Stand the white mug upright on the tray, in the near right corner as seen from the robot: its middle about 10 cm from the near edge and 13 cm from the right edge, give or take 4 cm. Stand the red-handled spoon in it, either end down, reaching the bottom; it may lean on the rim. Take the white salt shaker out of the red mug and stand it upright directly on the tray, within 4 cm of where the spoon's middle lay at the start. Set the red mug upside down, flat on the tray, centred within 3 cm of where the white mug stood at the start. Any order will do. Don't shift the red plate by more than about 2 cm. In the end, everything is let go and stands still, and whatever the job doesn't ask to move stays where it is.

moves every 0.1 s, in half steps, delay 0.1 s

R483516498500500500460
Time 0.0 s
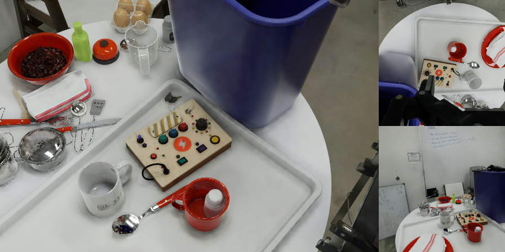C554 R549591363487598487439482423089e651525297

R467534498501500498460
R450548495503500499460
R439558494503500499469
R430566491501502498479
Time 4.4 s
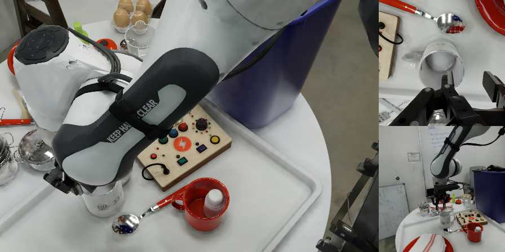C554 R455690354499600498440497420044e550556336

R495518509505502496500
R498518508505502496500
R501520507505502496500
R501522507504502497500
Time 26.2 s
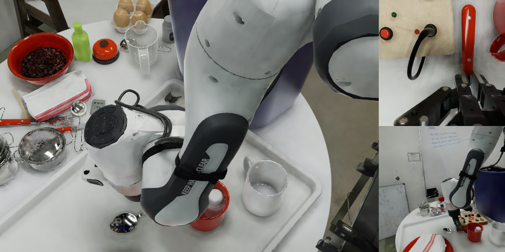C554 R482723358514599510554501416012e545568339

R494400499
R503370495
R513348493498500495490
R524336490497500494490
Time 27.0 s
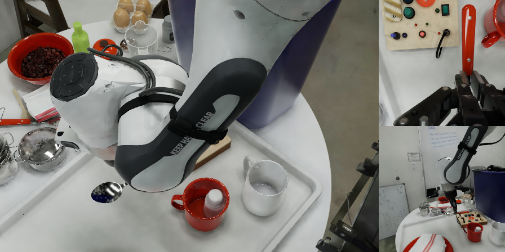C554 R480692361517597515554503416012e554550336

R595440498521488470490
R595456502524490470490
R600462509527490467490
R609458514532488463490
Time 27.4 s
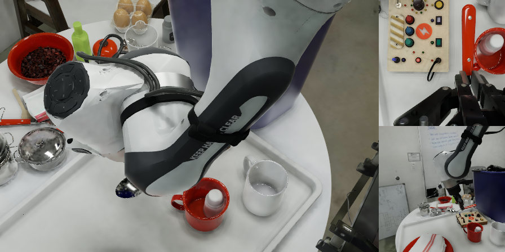C554 R491685362530591527560504420012e558543330

R611454513536488460490
R611448513536488460490
R611446513536486460490
R610446515536486460490
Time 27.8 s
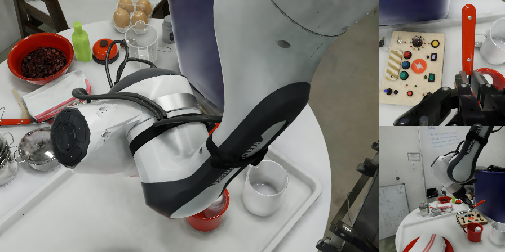C554 R505681365544578544566505425012e557543325

R610446515536486460490
R610446515536488460490
R609448514536488460490
R608450516537488461490
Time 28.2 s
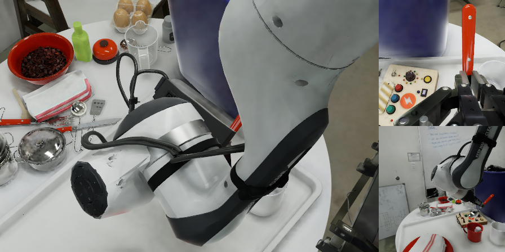C554 R519676368554559560572505431012e557543320

R605454517537486461490
R599458516535488462490
R590462515530488466490
R571466512524492472490
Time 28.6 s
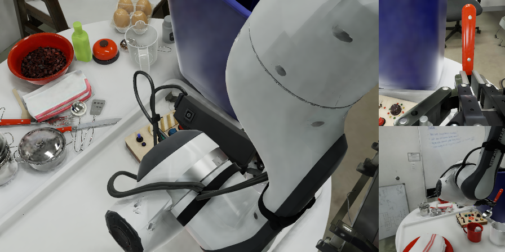C554 R533672371559536572577503436012e555544315

R559474510518494480490
R551480507512496486490
R545482506510498490490
R542482507508498490490
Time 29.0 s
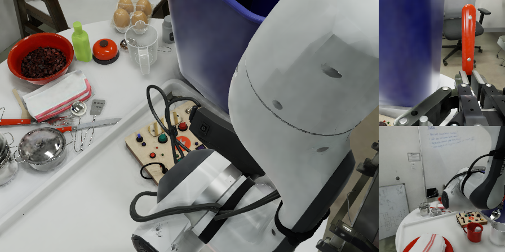C554 R540671372559525577579501439012e554546313

R532480504507500492490
R529482502506500494490
R527484501505500496490
R530488500
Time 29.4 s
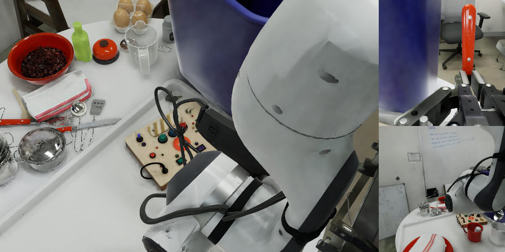C554 R543671373559523577579501439012e553547313

R531490501
R527490501
R522490501
R516488500
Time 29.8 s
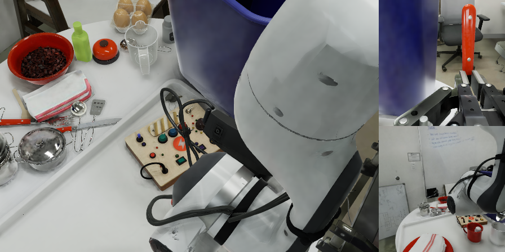C554 R546671374559521578579501439012e553547313

R514488499
R513488498
R513488498
R513488498
R513488498
R511488497
R508488498
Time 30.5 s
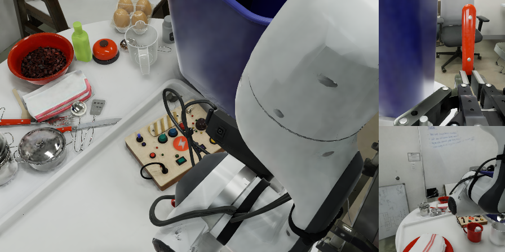C554 R547671374559521578579501439012e553547313

R504490497
R501490498
R501492498
R500492500
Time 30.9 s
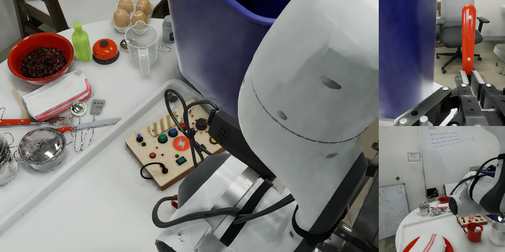C554 R548671374559520578580500440012e554547313

R500494500
R500494500
R500494500
R500494500
R501494498
R501494498
R501496498
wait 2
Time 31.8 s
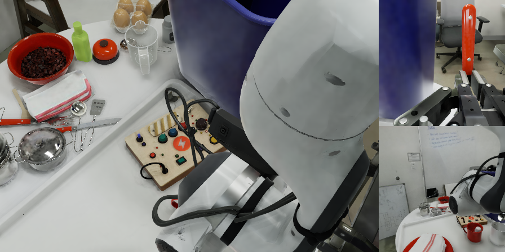C554 R548670374559521578580501439012e554546313

hold
R499510497
R497522496
R497542494
R493564492
R491582491
R488592489
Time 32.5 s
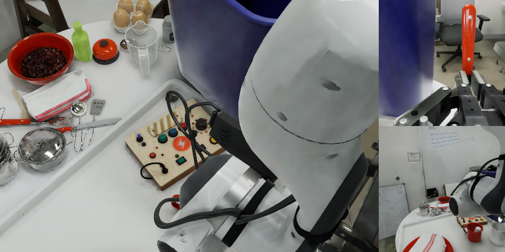C554 R548673373559522578580501440012e553548313

R485598490
R485594490
R487578491
R487570491
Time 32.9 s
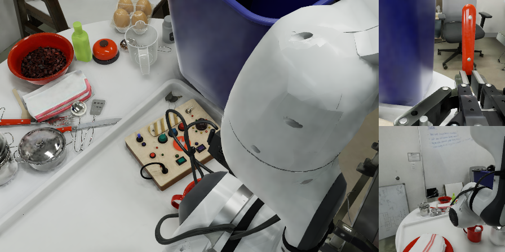C554 R547683372558521579581500441012e548555312

R489562491
R490556490
R494548490
R495544488
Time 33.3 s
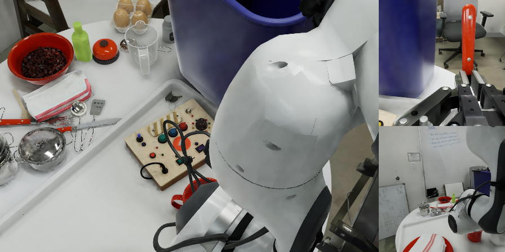C554 R546689372557521579581501441012e545561311

R497544489
R497542489
R500544488498506499490
R500546488498506499490
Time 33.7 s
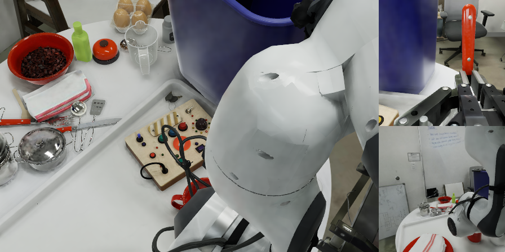C554 R545691372557520580581501442012e543564311

R501542489498506499490
R503538490500506500540
R503532490500508500540
R503528490500508500539
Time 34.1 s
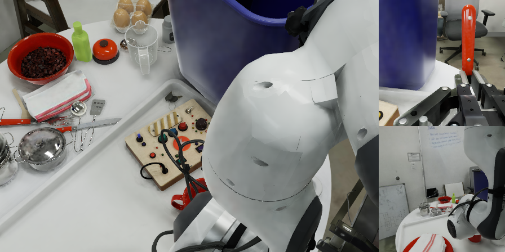C554 R545694372557520580581500442018e543566311

R503526490500508500529
R503526490498508499520
R505524491498508499511
R505524491498508499500
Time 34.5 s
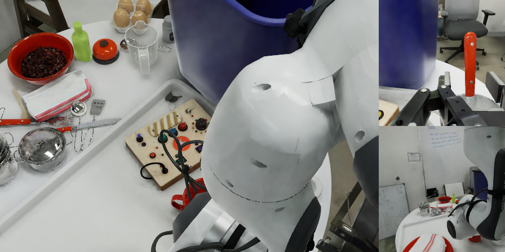C554 R545694372557520580581501442052e542566311

R505524491498508499500
R505524491498508499500
R505524491498508499500
R504522493498506499500
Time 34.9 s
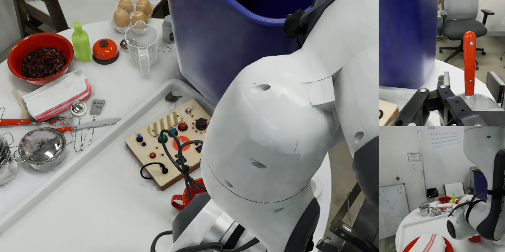C554 R545695371557521579581501441052e542567311

R503518495
R502512496
R502506496
hold
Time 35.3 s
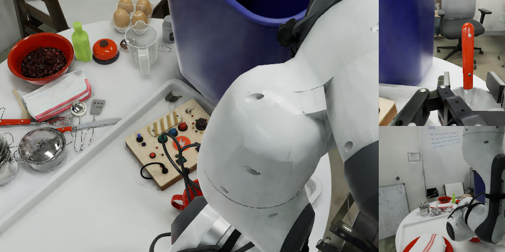C554 R545697371559521578580500440052e541569311

hold
hold
hold
hold
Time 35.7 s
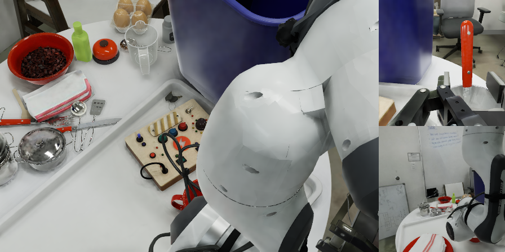C554 R545698370559521578580500439052e541569311

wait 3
R500496500
R500496500
R500496500
R500496500
R500496500
R495488493
R488478484
R473466471497502505500
R459456462491502511500
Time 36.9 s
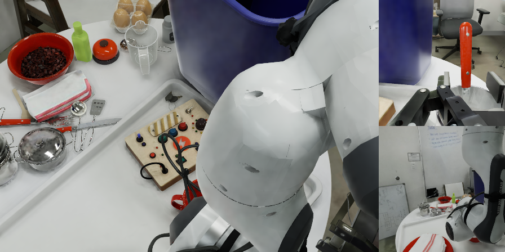C554 R545697369560521578579500439052e542568311

R450456463483506523500
R448456469474510531500
R451464477467512539500
R459472484461514542500
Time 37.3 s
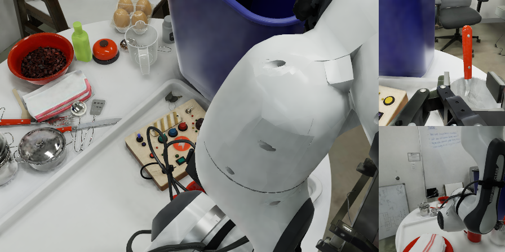C554 R536692364559532574577503437052e545560312

R467478486460514544500
R470484484460514544500
R473490478460512544500
R475496475461512545500
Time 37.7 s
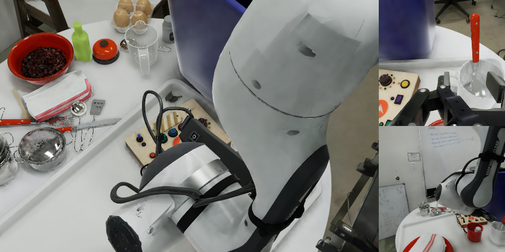C554 R528689363555556561571507430052e552548319

R475500475461512545500
R477502476462512543500
R477506476462512543500
R477508476462512543500
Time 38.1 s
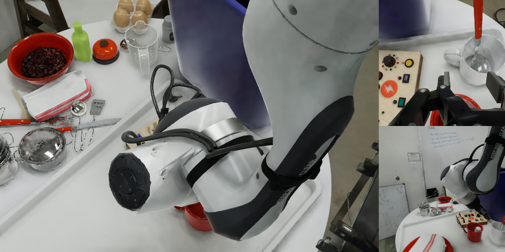C554 R522689361544577545564508424052e560540325

R478510474461512545485
R478512474462512543485
R478512474462512543489
R477512476462512543500
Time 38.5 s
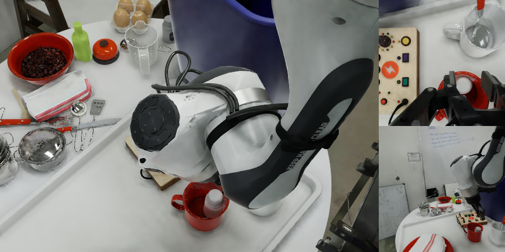C554 R517692359529592527556507418038e565536331

R477514476463510541500
R479518477465510542500
R484524480473508533500
R492530482479506525500
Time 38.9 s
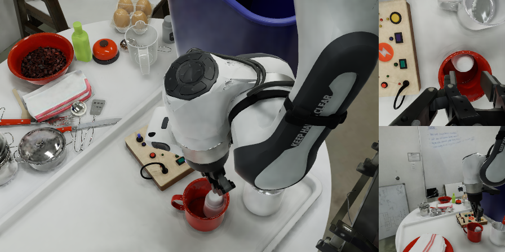C554 R512694357510599508550502413038e569536339

R494534483486502517500
R494532481491500513500
R496530482493500508500
R497528485494500506500
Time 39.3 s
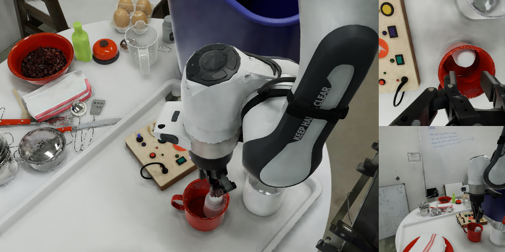C554 R511697356502600502547500412038e569538343

R498526487
R498526492
R497528494
R496524495
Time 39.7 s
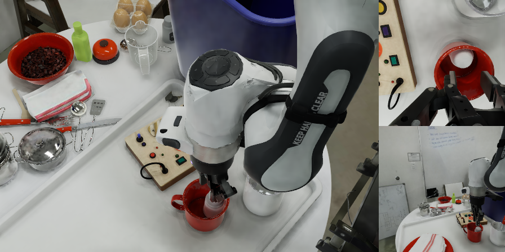C554 R511700355502600500547499412038e567539344

R495518497
R494514499
R493512501
R495510502
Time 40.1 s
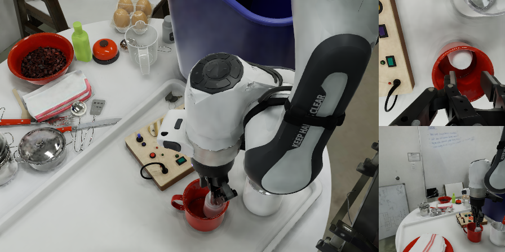C554 R511701354501600500547499412038e566540345

R496510500
R496510500
R496510500
R496510500
R496510500
R496510500
R498508499
R498506499
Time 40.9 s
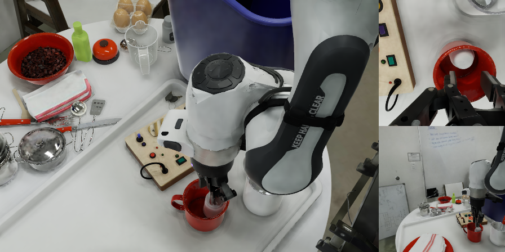C554 R511702355500600499547499412038e566541345

hold
hold
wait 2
R498506499
R500512500
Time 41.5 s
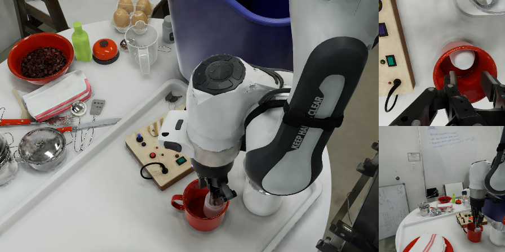C554 R511703355500600499547500412038e566541346

R502518501
R503522504
R503524504
R503526504
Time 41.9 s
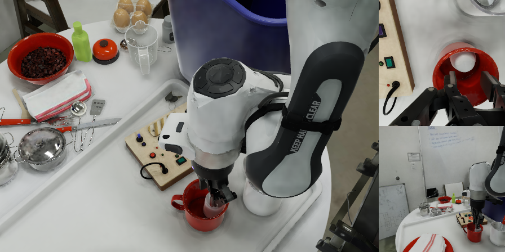C554 R511705355500600499547500412038e564543346

R501518503
R501518503
R501516503
R501514503
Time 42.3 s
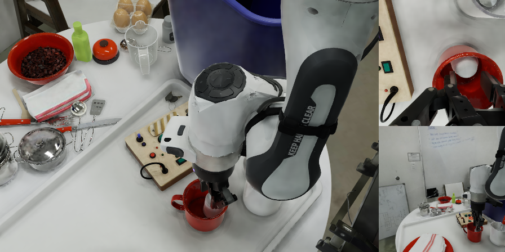C554 R512708355500600499547499412038e562545346

R501516503
R501518503
R501516503
R502512501
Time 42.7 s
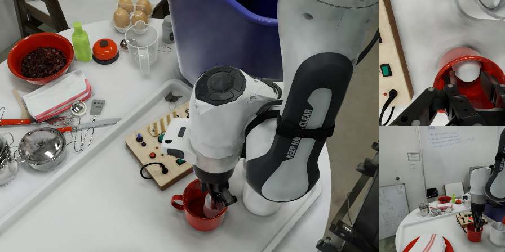C554 R512710356500600499547499412038e561547346

R500506500
hold
hold
hold
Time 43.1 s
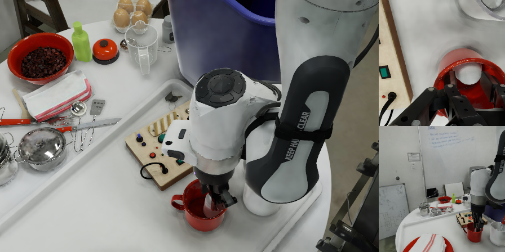C554 R512711356500600499547499412038e560548347

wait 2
R502500501503498499462
R502500501501498498462
R500500500500500500466
R500500500500502500468
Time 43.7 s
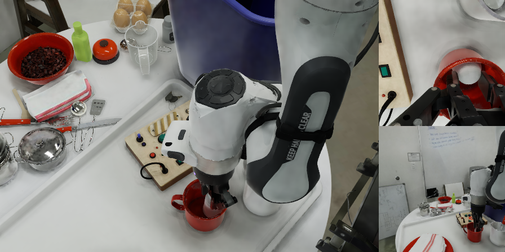C554 R512711356500600500548500412032e560548346

R501500498500502500468
R501500498500502500468
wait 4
R498490495
R498482492
R495468488
R494454485
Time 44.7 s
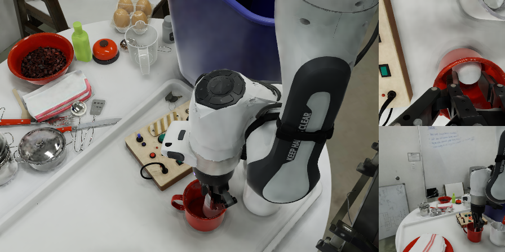C554 R512711356500600500548500412032e560547346

R496432486
R502414488
R513402489
R519394490
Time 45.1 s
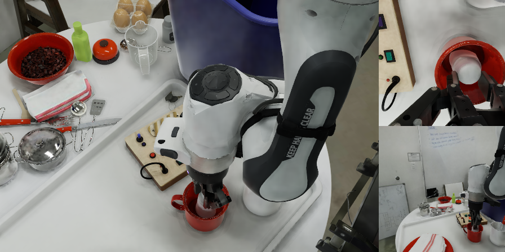C554 R508705354498600500549501413032e563544345

R520388493
R518384492
R490408497498494495490
R464436499498488495490
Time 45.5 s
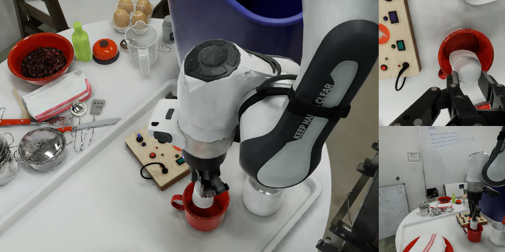C554 R506692354498600501548502412032e571536343

R450462500498486495490
R431484501496484495490
R418498503496484495490
R414508503494484494490
